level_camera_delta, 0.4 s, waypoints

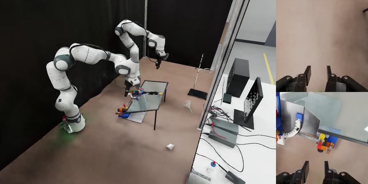R -105 838 1104, -24 97 10, -9 8 -99, 34. L 229 838 1602, -3 100 3, -46 2 -89, 36. Camera 1122, 0 60 80, 100 0 0

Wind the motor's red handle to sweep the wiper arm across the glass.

R488503507497475492499 L501501499500500501499
